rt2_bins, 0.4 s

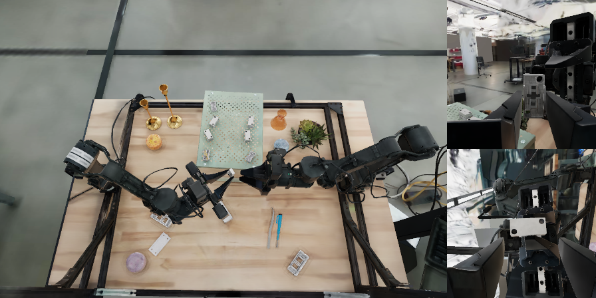R -52 -42 273, 2 100 6, -4 6 -100, 47. L -51 4 273, 55 -82 17, -82 -56 -4, 20. Camera -310 10 1022, 42 1 -91, 1 -100 -1

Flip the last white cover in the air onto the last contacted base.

0 130 137 128 133 126 128 102 128 127 127 128 128 128 255
